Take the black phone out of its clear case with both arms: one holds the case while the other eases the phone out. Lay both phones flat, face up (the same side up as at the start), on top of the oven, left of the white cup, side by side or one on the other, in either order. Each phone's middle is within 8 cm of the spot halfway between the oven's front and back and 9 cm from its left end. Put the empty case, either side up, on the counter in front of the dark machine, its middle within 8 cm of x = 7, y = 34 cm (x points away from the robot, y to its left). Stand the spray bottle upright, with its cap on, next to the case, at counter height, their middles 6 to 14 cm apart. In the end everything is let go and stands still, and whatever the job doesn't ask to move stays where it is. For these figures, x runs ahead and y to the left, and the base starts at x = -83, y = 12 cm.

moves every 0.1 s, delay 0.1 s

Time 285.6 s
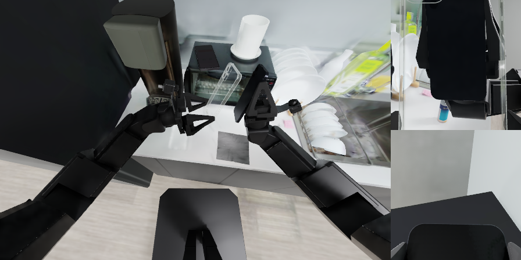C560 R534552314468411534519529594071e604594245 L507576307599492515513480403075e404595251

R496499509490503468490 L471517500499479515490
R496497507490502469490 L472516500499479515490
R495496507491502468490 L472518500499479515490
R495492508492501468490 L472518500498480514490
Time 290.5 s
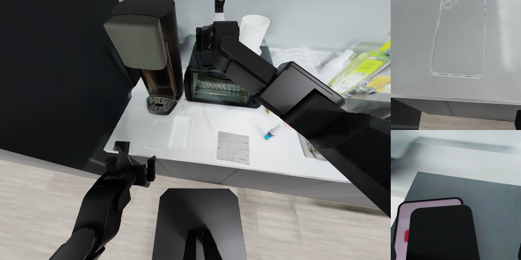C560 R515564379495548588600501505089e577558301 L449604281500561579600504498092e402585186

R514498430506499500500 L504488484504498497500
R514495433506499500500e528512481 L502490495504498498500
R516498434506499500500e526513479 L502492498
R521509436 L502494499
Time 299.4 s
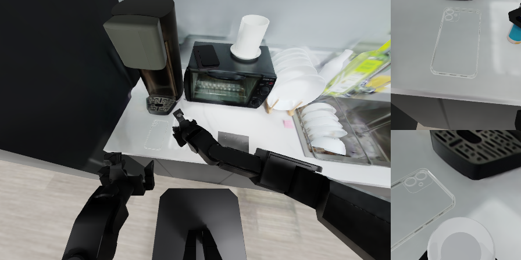C560 R475615320442550564574500567028e577593270 L451602277500558582600501499092e405582178

R501503499
R501502499
R501502499
R501502499
R501502499
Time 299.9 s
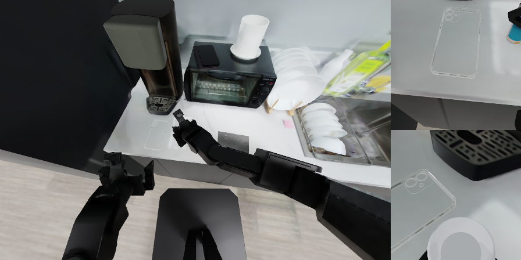C560 R475615320441549564574500567028e577594270 L451602277500558582600501499092e405582178

R501502499
R501502499
R501502499
hold
R501502499500500499527
R501501500500500500527
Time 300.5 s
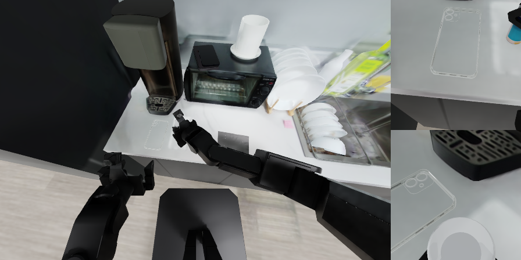C560 R475616319442549564574500567031e577594269 L451602277500558582600501499092e405582178

R500499501500500500519
R500494503
R499492503
R499494501
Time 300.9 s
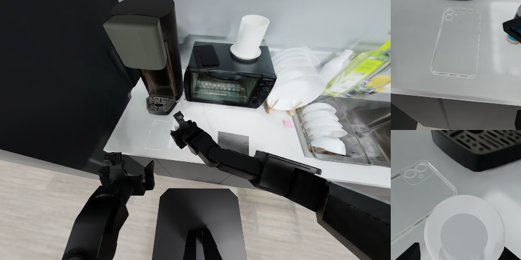C560 R476618319442551564574500567053e577594268 L451602277500558582600501499092e405582178

R500496501
R503494497
R507491494
R513483483501499501512
R524481475501499500512
R528478470500499500514
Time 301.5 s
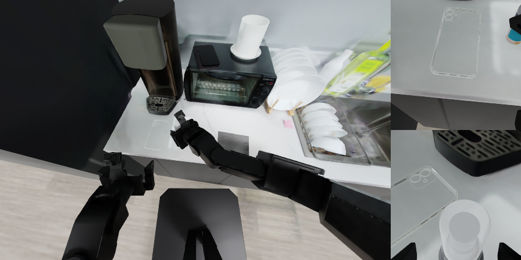C560 R480611315442549565575499567064e581594267 L450602277500558582600501499092e405582178

R525479465499499501509
R519479470500499502510
R517483475500499501506
R512489483500499500505
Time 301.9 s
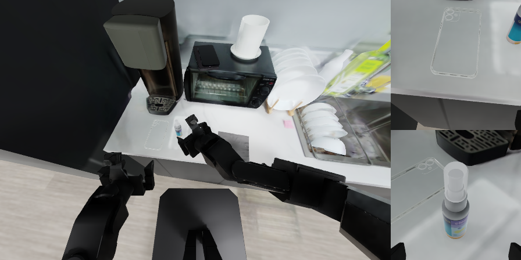C560 R488604306442549565575500567076e589593263 L451602277500558582600501499092e405582178

R508494488
R505498493
R503501495
R503502496
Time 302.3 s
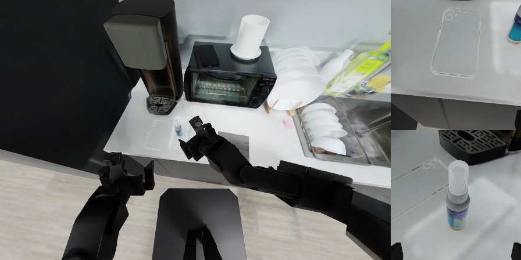C560 R490601302441549565574500567079e591592262 L451602277500558582600501499092e405582178

R503503497
R503502497
R503502497
R502501498
hold
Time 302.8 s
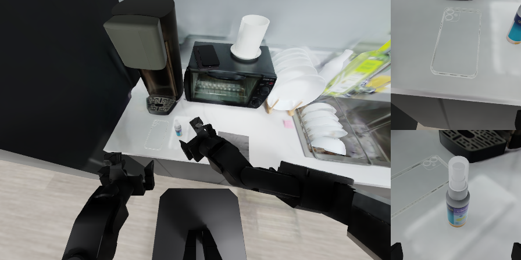C560 R491602302442550564574500567079e592592261 L451602277500558582600501499092e405582178

hold
hold
hold
hold
